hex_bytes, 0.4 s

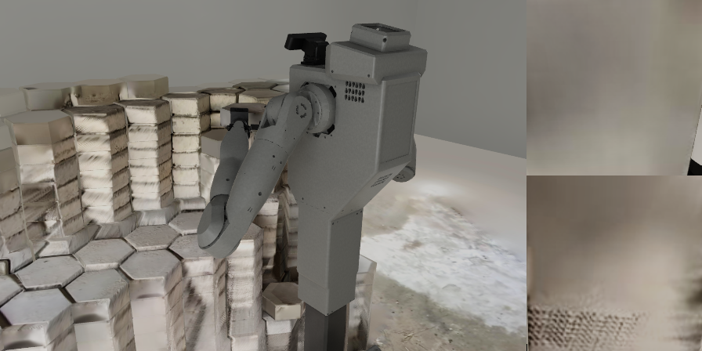R 17 416 1839, -98 -1 17, -1 -100 -9, 76. L -91 415 1752, -3 3 100, -4 100 -3, 74. Camera 1836, 0 34 94, 100 0 0

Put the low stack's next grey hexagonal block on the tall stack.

7707A091780E8387FAA527228618B78097C47EA95E
